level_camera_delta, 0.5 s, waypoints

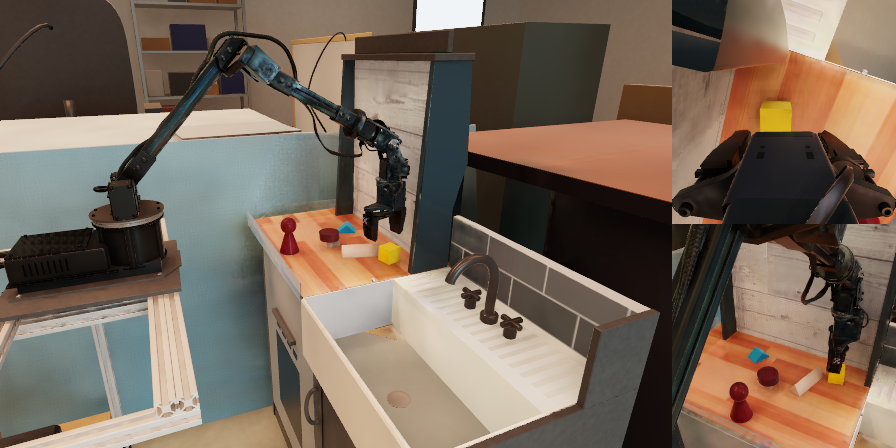R 87 302 769, 0 100 0, -77 0 -64, 56. Camera 362, 0 35 94, 100 0 0

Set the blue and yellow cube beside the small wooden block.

R506537492500502500501
